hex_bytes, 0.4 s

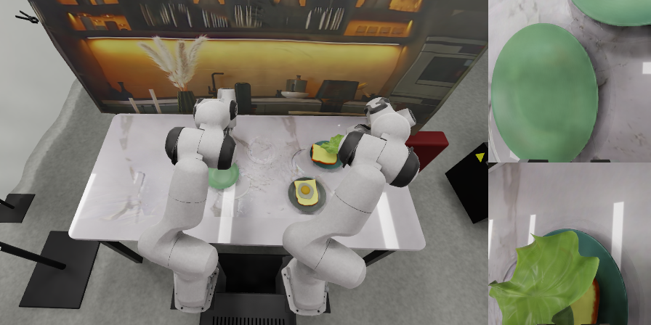R 499 1063 773, -60 79 12, 80 60 3, 8. L -107 1083 773, -2 85 -53, 2 53 85, 22. Camera 1183, -2 85 53, 100 2 0

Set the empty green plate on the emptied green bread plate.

7E5777930800800800EC68968A38C4800800800B49
